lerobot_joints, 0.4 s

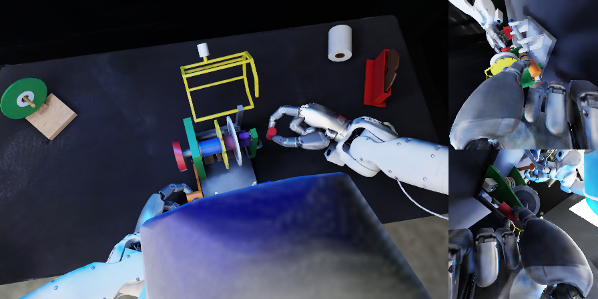R joints 67 -60 -17 93 -58 -23 32, 385 -110 108, -8 89 -44, -100 -9 0, 16, tips -44 -82 198, -43 -108 199, -26 -75 100, -5 -78 94, 13 -85 83. L joints 27 -68 5 124 -53 -51 -8, 266 100 59, 27 -85 -44, 65 50 -57, 20, tips -42 81 194, -42 112 196, -25 76 99, -4 78 94, 15 84 84. Camera 175 37 814, 25 -3 -97, -13 -99 0
{"right_j1.pos": 67.4, "right_j2.pos": -59.8, "right_j3.pos": -17.3, "right_j4.pos": 92.7, "right_j5.pos": -57.8, "right_j6.pos": -23.2, "right_j7.pos": 31.5, "right_grip.pos": 17, "right_thumb_x.pos": -44.2, "right_thumb_y.pos": -82.1, "right_thumb_z.pos": 198.5, "right_index_x.pos": -43.1, "right_index_y.pos": -107.7, "right_index_z.pos": 199.0, "right_middle_x.pos": -25.7, "right_middle_y.pos": -75.4, "right_middle_z.pos": 100.1, "right_ring_x.pos": -4.7, "right_ring_y.pos": -78.0, "right_ring_z.pos": 93.8, "right_little_x.pos": 13.4, "right_little_y.pos": -84.8, "right_little_z.pos": 83.3, "left_j1.pos": 26.6, "left_j2.pos": -68.2, "left_j3.pos": 5.4, "left_j4.pos": 124.3, "left_j5.pos": -53.1, "left_j6.pos": -50.7, "left_j7.pos": -8.2, "left_grip.pos": 21, "left_thumb_x.pos": -41.6, "left_thumb_y.pos": 81.3, "left_thumb_z.pos": 194.4, "left_index_x.pos": -42.4, "left_index_y.pos": 112.0, "left_index_z.pos": 196.1, "left_middle_x.pos": -24.6, "left_middle_y.pos": 76.4, "left_middle_z.pos": 99.2, "left_ring_x.pos": -4.3, "left_ring_y.pos": 78.5, "left_ring_z.pos": 94.1, "left_little_x.pos": 14.8, "left_little_y.pos": 84.1, "left_little_z.pos": 84.0}

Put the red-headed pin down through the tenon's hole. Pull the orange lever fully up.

{"right_j1.pos": 63.2, "right_j2.pos": -55.3, "right_j3.pos": -14.8, "right_j4.pos": 89.8, "right_j5.pos": -56.1, "right_j6.pos": -24.4, "right_j7.pos": 34.0, "right_grip.pos": 0, "right_thumb_x.pos": -44.3, "right_thumb_y.pos": -81.9, "right_thumb_z.pos": 198.5, "right_index_x.pos": -43.0, "right_index_y.pos": -107.7, "right_index_z.pos": 199.0, "right_middle_x.pos": -25.7, "right_middle_y.pos": -75.4, "right_middle_z.pos": 100.1, "right_ring_x.pos": -4.7, "right_ring_y.pos": -78.0, "right_ring_z.pos": 93.7, "right_little_x.pos": 13.4, "right_little_y.pos": -84.8, "right_little_z.pos": 83.3, "left_j1.pos": 26.6, "left_j2.pos": -68.2, "left_j3.pos": 5.4, "left_j4.pos": 124.3, "left_j5.pos": -53.1, "left_j6.pos": -50.7, "left_j7.pos": -8.2, "left_grip.pos": 9, "left_thumb_x.pos": -41.7, "left_thumb_y.pos": 81.0, "left_thumb_z.pos": 194.5, "left_index_x.pos": -42.2, "left_index_y.pos": 111.4, "left_index_z.pos": 195.9, "left_middle_x.pos": -24.6, "left_middle_y.pos": 76.4, "left_middle_z.pos": 99.2, "left_ring_x.pos": -4.3, "left_ring_y.pos": 78.5, "left_ring_z.pos": 94.1, "left_little_x.pos": 14.8, "left_little_y.pos": 84.1, "left_little_z.pos": 83.9}
